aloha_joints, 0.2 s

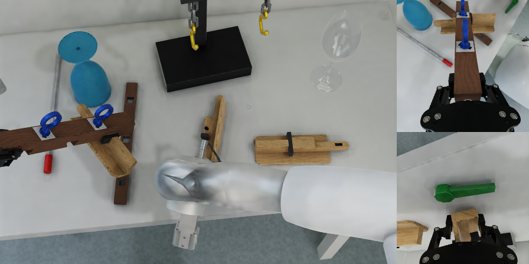R joints 93 -4 -120 -68 -17 8 62, 533 12 25, 49 -13 -86, 27 96 1, 39. L joints -130 70 124 -85 -53 39 -66, 483 334 258, 34 -47 -82, -82 -57 -1, 34. Camera 93 53 1040, 45 -2 -89, -5 -100 0
[-2.275, 1.221, 2.165, -1.482, -0.925, 0.675, -1.146, 0.50, 1.627, -0.065, -2.091, -1.189, -0.303, 0.136, 1.082, 0.58]

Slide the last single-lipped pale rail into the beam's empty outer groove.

[-2.275, 1.221, 2.165, -1.482, -0.925, 0.675, -1.146, 0.00, 1.627, -0.062, -2.091, -1.193, -0.305, 0.136, 1.081, 0.00]
